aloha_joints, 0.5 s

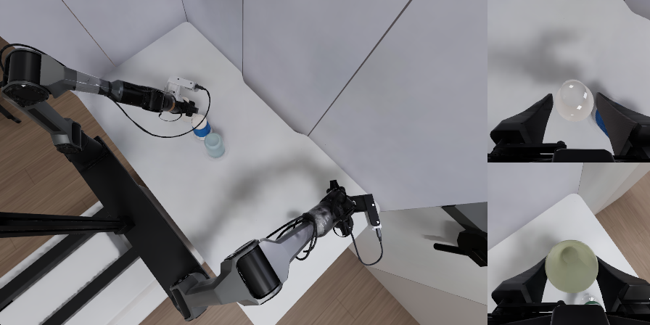R joints -9 125 -99 -17 46 35, 509 -446 95, 34 -25 -91, -58 -81 1, 70. L joints -29 104 -57 40 40 -89, 358 212 79, 38 23 -89, 50 -86 -1, 73. Camera 232 -269 832, 19 20 -96, 74 -67 0
[-0.508, 1.817, -0.998, 0.695, 0.695, -1.547, 0.73, -0.165, 2.189, -1.730, -0.294, 0.799, 0.603, 0.70]

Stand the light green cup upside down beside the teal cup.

[-0.527, 1.662, -1.105, 0.493, 0.887, -1.354, 0.75, -0.157, 2.108, -1.810, -0.149, 0.987, 0.534, 0.68]
